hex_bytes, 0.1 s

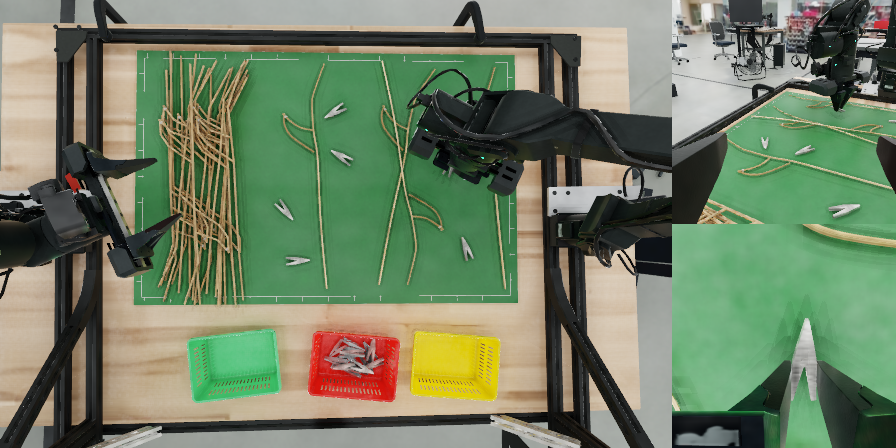R 234 669 124, 3 100 -2, 90 -3 -43, 13. L -230 509 60, 90 8 42, 42 0 -91, 80. Camera 703, 3 100 3, 100 -3 0

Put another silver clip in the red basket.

7FF8017C3800800800FFF800800800800800800000
